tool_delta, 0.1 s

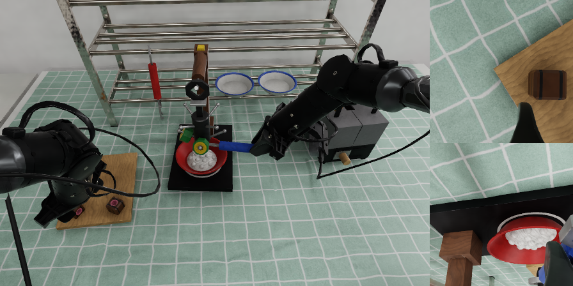R 88 420 389, -53 84 13, -25 0 -97, 20. L -276 460 279, -38 91 19, 46 0 89, 43. Camera 528, 0 72 69, 100 1 0

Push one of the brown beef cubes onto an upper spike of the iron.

R500500500500500500480 L501500504500500500499
